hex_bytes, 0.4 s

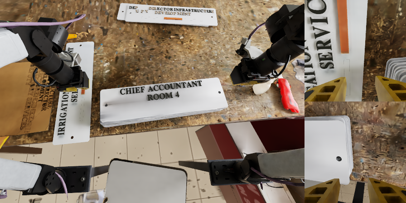R 307 435 244, -18 98 -3, 98 18 11, 32. L -255 480 240, 10 100 1, 98 -10 15, 33. Camera 554, 2 93 36, 100 -2 0

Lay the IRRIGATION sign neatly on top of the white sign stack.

7CA887746800800800A7D9176DD89988A7E581FA80
